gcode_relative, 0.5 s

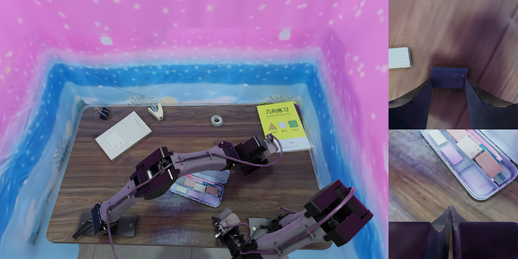R 23 -77 49, 75 58 -33, 60 -80 -2, 0. L 245 -228 21, 30 -57 -77, -89 -45 -1, 42. Camera -90 -18 891, 49 2 -87, 3 -100 -1

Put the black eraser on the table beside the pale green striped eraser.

T2 G91 G1 X-1.0 Y1.3 Z-4.6 A0.2 B0.0 C0.2 S31.3
